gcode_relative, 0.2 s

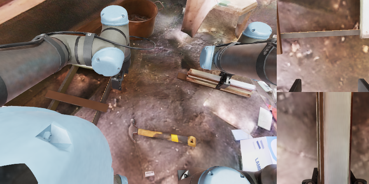R 450 -409 32, 0 0 -100, 94 -33 0, 44. L 412 55 106, -1 0 -100, 96 -29 -1, 88. Camera 6 1 701, 51 -2 -86, -1 -100 2

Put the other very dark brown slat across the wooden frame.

T1 G91 G1 X-3.0 Y-0.2 Z32.2 A0.0 B0.0 C0.0 S31.5
T2 G91 G1 X11.5 Y-54.9 Z0.0 A0.0 B0.0 C-0.2 S87.6
